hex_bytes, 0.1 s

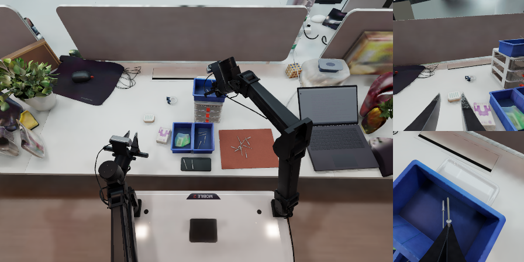R 88 728 622, -30 78 55, 87 0 49, 2. L -249 744 401, 17 -2 98, 98 4 -17, 22. Camera 937, 0 87 49, 100 0 0

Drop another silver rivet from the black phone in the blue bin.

7FC7FF805800800800FFF800800800800800800BFA
